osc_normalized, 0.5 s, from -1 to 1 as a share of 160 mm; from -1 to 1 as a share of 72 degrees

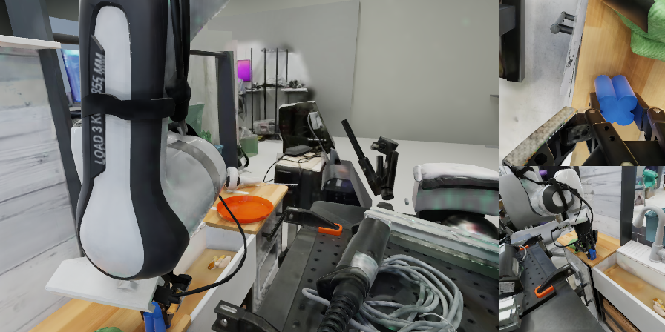R 522 66 140, 4 -17 -99, 97 24 0, 36. Camera 213 352 518, 41 -87 -29, -90 -43 0

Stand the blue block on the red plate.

[0.004, -0.092, 0.260, 0.000, 0.000, 0.000, 0.99]
